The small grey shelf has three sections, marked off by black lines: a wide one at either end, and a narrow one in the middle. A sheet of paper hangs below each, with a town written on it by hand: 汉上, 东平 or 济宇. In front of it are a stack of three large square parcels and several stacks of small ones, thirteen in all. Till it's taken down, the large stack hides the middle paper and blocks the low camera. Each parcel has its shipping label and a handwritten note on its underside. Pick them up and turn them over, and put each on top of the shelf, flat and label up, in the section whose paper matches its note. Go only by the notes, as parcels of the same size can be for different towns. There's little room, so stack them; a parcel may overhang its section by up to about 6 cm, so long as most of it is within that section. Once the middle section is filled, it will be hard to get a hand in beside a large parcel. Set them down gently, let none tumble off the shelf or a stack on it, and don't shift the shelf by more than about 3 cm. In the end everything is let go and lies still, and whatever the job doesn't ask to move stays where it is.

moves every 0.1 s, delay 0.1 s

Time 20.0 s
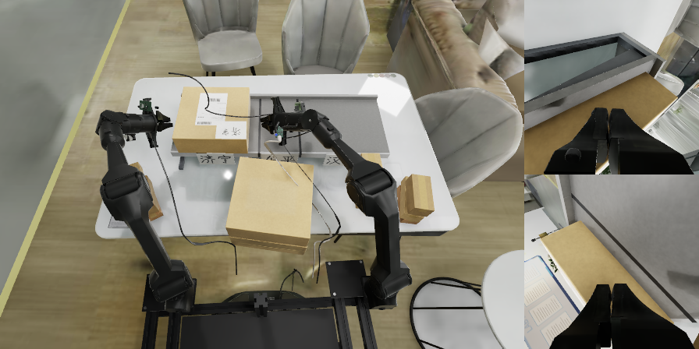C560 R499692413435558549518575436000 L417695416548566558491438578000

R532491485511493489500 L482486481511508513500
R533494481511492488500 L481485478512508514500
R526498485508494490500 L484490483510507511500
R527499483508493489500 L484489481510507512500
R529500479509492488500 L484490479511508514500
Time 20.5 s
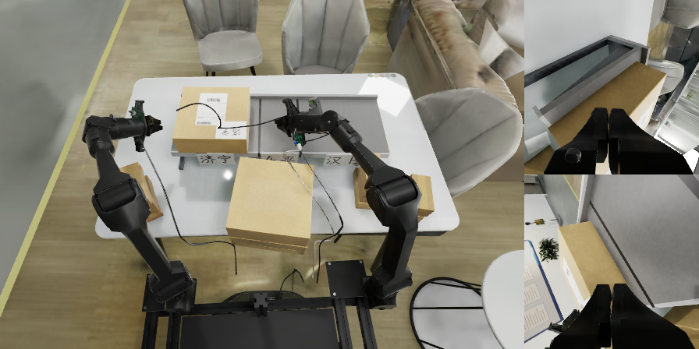C560 R512685406437558552537581454000 L412687407544564563513426566000

R524504483506493490500 L486493483509506511500
R526506481507493489500 L487493482510507512500
R529509477507492488500 L488493479510508514500
R523512481505494490500 L490497484508506511500
R525513481505494489500 L494498484508508512500
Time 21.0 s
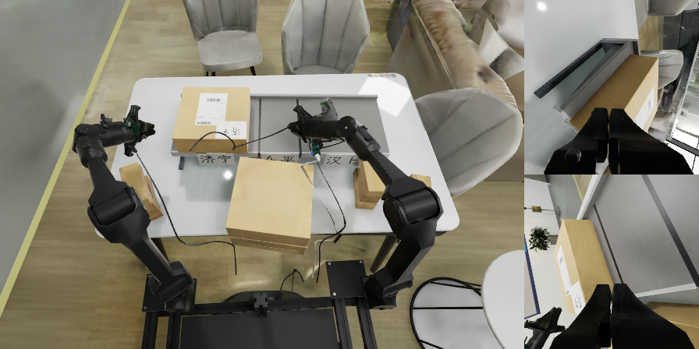C560 R521682398440560553551580468000 L409682400541562566531422554000

R528515479506493487500 L500500483509510512500
R524516483504495489500 L499503487507508510500
R526519483505495488500 L505505487507510510500
R529522480505494487500 L511508487507512510500
R524523485504496489500 L509509490505510508500
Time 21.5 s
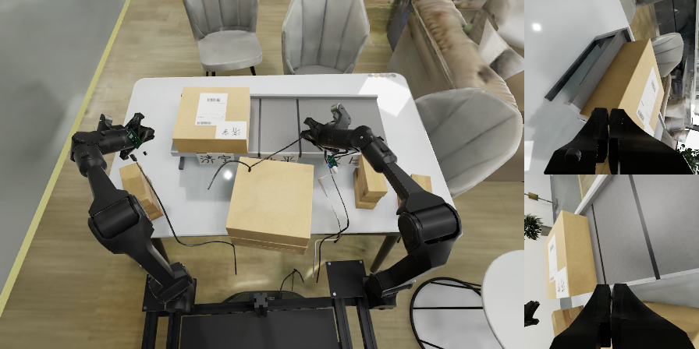C560 R532681388444561556565574485000 L412679392541561568552423538000

R525524484504496489500 L514510489506511508500
R528526482504496487500 L519512488507513508500
R524526485503496489500 L517513491505512506500
R525528483503496488500 L518513490506513507500
R527530480503495487500 L521514488507514508500
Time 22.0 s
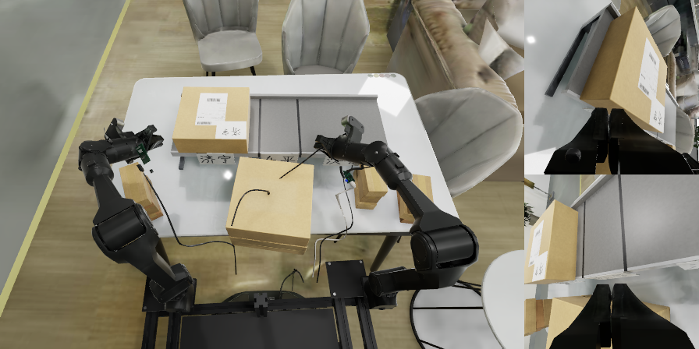C560 R541684381449563559576565497000 L419679386545560566565428522000

R523529483501496489500 L517514490506512506500
R522531481501496488500 L519514489506513507500
R523534478501495486500 L520515487507514507500
R520533481500496488500 L517515489506512506500
R520535478499495488500 L519517489507513506500
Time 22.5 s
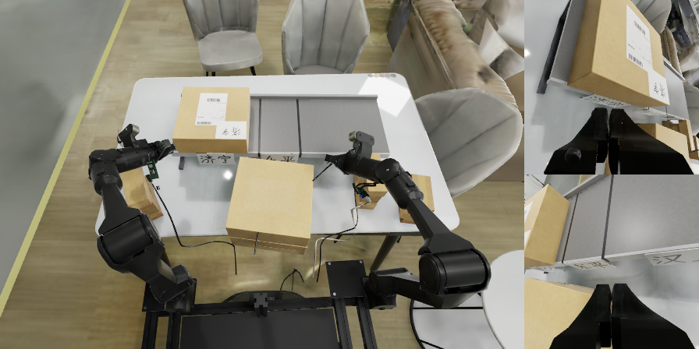C560 R550688372454564562585552509000 L429681379549559564576435501000

R521537475500495487500 L522519487507514507500
R516534480498496489500 L517517491505511505500
R511535478498494489500 L519519490506513506500
R508535476499492489500 L522522489507515506500
R503537472500488488500 L528527486508518508500
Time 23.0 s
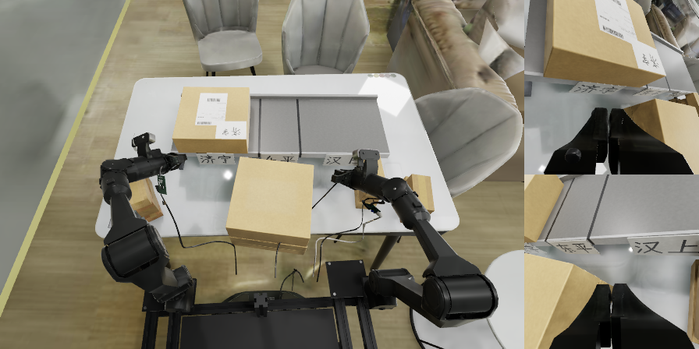C560 R557693361460565565591535522000 L439684372555558561581447477000

R496535472500486489500 L531529486509519509500
R488531475501485491500 L530530485509519509500
R481529476501483492500 L530530485509520509500
R475527476501482494500 L529530483509520508500
R472526475501481495500 L529531481508520508500
